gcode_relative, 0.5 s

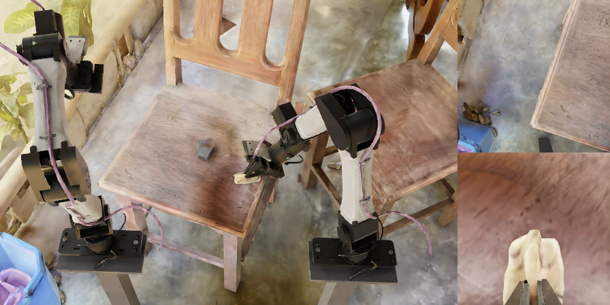R 236 -52 18, -17 72 -68, 97 22 -1, 4. L 271 358 315, 47 0 -88, 1 -100 0, 90. Camera -549 -28 1199, 59 2 -81, 4 -100 0

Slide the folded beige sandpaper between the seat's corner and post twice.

T1 G91 G1 X-8.4 Y1.0 Z42.8 A0.0 B-0.2 C-3.8 S0.0
